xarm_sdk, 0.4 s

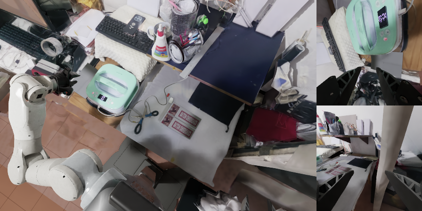R 255 -405 262, 90 36 -25, 37 -93 0, 82. L 271 593 218, 58 11 -81, -81 17 -56, 40. Camera 187 17 966, 25 16 -95, 55 -84 0
right.set_servo_cartesian([254.5, -404.7, 262.5, 179.5, -75.7, 22.2])
right.set_gripper_position(850)
left.set_servo_cartesian([270.9, 592.7, 217.7, -145.0, 10.5, -94.3])
left.set_gripper_position(409)

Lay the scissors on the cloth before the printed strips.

left.set_servo_cartesian([358.1, 421.5, 208.8, -160.2, 17.9, -130.5])
left.set_gripper_position(416)
